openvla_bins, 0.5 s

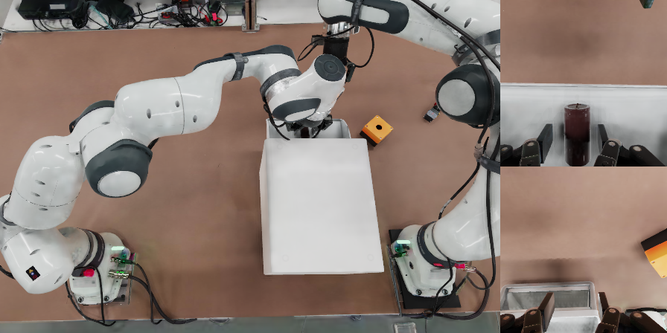R 273 -253 1005, 3 84 54, 100 -4 -1, 50. L 176 -112 960, 2 26 97, 100 -3 -1, 50. Camera 1038, -2 -36 -93

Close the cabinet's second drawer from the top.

128 128 128 128 128 128 151 122 112 86 128 129 132 151
